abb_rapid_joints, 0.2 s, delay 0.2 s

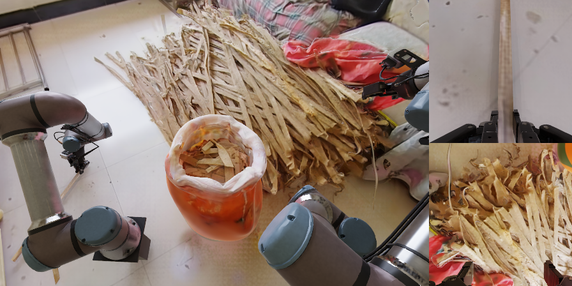R joints 46 -127 110 -95 -69 -42, 379 -442 745, 51 1 -86, -4 100 -1, 88. L joints 115 -25 93 -135 -71 39, 389 818 32, -46 14 -88, 29 96 0, 21. Camera -150 50 1265, 53 0 -85, 5 -100 2
T_ROB_R: MoveAbsJ [45.6,-126.8,110.0,-95.2,-69.2,-41.9], vmax, fine, tool0;
T_ROB_R: g_MoveTo 87.6;
T_ROB_L: MoveAbsJ [115.1,-25.3,92.5,-135.2,-70.8,39.2], vmax, fine, tool0;
T_ROB_L: g_MoveTo 20.8;

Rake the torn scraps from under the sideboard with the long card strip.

T_ROB_L: MoveAbsJ [110.7,-26.1,95.6,-138.4,-69.9,41.6], vmax, fine, tool0;
T_ROB_L: g_MoveTo 0.0;
